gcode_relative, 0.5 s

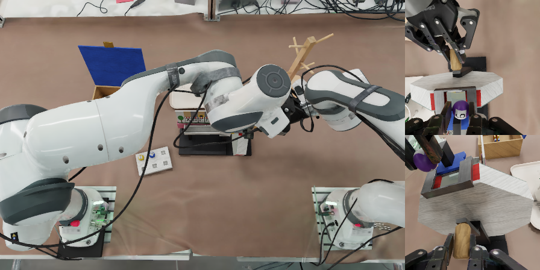R 281 -181 205, -12 67 -73, 98 -1 -18, 23. L 253 -103 297, 15 -1 -99, -99 5 -15, 25. Camera -43 27 1046, 32 1 -95, 0 -100 -1

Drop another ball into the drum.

T1 G91 G1 X-0.3 Y-0.2 Z-0.1 A0.0 B0.0 C0.0 S0.3
T2 G91 G1 X-0.2 Y-0.3 Z-14.4 A-0.3 B0.0 C0.2 S0.0
